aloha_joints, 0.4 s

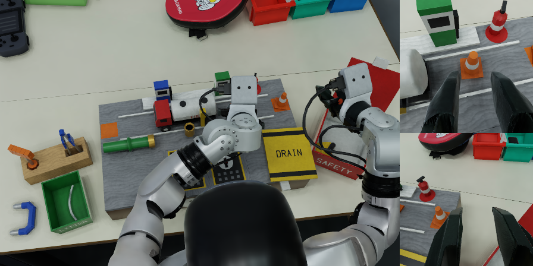R joints -21 -46 -25 -15 32 70 26, 363 -274 190, 89 18 -42, 20 -98 0, 28. L joints -67 -2 -46 22 -89 37 73, 370 -93 136, 75 -14 -65, -17 -99 1, 27. Camera -55 55 849, 46 -7 -88, -14 -99 0
[-1.170, -0.043, -0.802, 0.381, -1.546, 0.644, 1.281, 0.33, -0.365, -0.806, -0.433, -0.265, 0.558, 1.226, 0.447, 0.35]

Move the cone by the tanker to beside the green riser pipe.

[-1.211, -0.064, -0.839, 0.546, -1.477, 0.603, 1.136, 0.33, -0.365, -0.806, -0.433, -0.265, 0.558, 1.226, 0.447, 0.36]
